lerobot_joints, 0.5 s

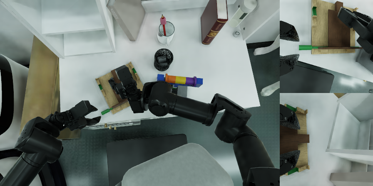R joints -43 -15 71 -92 -78 28 -55, 485 117 74, 64 30 -70, 36 -93 -7, 52. L joints 17 61 -5 -134 11 50 -47, 314 226 77, 18 -47 -86, -94 -35 0, 30. Camera 201 41 1003, 20 -2 -98, -10 -99 0
{"right_j1.pos": -43.1, "right_j2.pos": -14.6, "right_j3.pos": 71.4, "right_j4.pos": -92.4, "right_j5.pos": -78.4, "right_j6.pos": 27.6, "right_j7.pos": -54.5, "right_grip.pos": 56, "left_j1.pos": 17.0, "left_j2.pos": 60.9, "left_j3.pos": -5.0, "left_j4.pos": -134.4, "left_j5.pos": 11.0, "left_j6.pos": 50.5, "left_j7.pos": -47.5, "left_grip.pos": 32}

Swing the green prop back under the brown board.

{"right_j1.pos": -43.3, "right_j2.pos": -14.0, "right_j3.pos": 71.7, "right_j4.pos": -90.8, "right_j5.pos": -77.7, "right_j6.pos": 27.2, "right_j7.pos": -53.5, "right_grip.pos": 56, "left_j1.pos": 16.0, "left_j2.pos": 60.4, "left_j3.pos": -6.7, "left_j4.pos": -133.7, "left_j5.pos": 10.4, "left_j6.pos": 50.2, "left_j7.pos": -47.1, "left_grip.pos": 32}
